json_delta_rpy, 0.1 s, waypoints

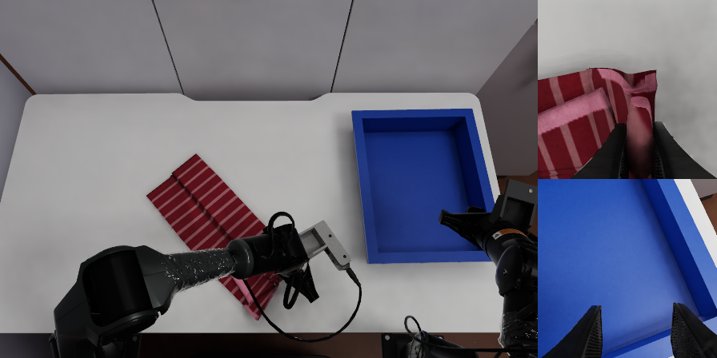R 231 -386 241, 57 -19 -80, -31 -95 0, 34. L 172 -64 81, 6 -10 -99, -84 -54 0, 12. Camera 11 -16 951, 38 0 -93, 0 -100 0

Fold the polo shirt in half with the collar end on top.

{"right": {"position": {"x": -0.3, "y": -0.2, "z": 0.0}, "rotation": {"roll": 0.0, "pitch": 0.3, "yaw": -0.4}, "grip": 0.35}, "left": {"position": {"x": 22.6, "y": 20.7, "z": 61.6}, "rotation": {"roll": -0.1, "pitch": -0.2, "yaw": -0.3}, "grip": 0.00}}
